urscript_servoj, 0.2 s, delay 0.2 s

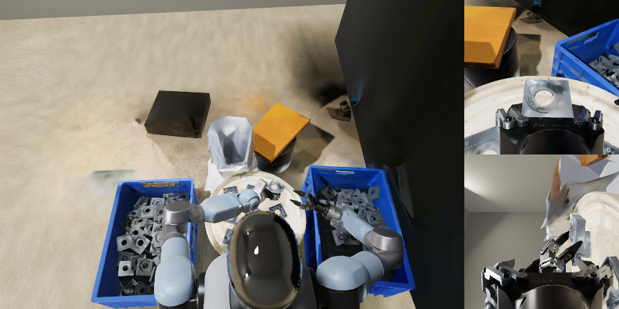R joints -24 42 -56 45 121 -34 -72, 495 -240 144, 49 87 0, 0 0 -100, 103. L joints 4 -79 66 -67 -78 16 -19, 569 -168 66, 50 -52 -69, -68 -73 5, 81. Camera -100 46 1399, 57 0 -82, -3 -100 -3
servoj([-0.4165, 0.7263, -0.9776, 0.7834, 2.1148, -0.5976, -1.2633]) # right
rq_move(2) # right
servoj([0.0746, -1.3717, 1.1510, -1.1654, -1.3577, 0.2856, -0.3234]) # left
rq_move(54) # left

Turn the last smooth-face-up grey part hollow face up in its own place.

servoj([-0.3986, 0.7259, -1.0195, 0.7837, 2.1420, -0.5863, -1.2697]) # right
rq_move(0) # right
servoj([0.2565, -1.2000, 0.9242, -1.2975, -1.4885, 0.1181, -0.1517]) # left
rq_move(155) # left
